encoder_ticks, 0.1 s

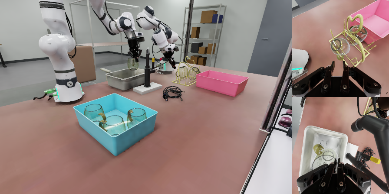R joints 44 2 42 -132 -20 137 -7, 67 7 207, 23 8 -97, 92 31 24, 8. L joints 6 -54 -85 -163 -38 126 -88, 209 336 126, 24 45 -86, 81 -58 -7, 30. Camera 990 -823 429, -64 65 -40, 71 70 1
2551,2066,2529,552,1824,3606,1971,8,2117,1434,1077,191,1618,3476,1050,30

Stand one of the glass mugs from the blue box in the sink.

2578,2183,2521,605,1700,3628,1991,0,2117,1434,1077,191,1618,3476,1050,30
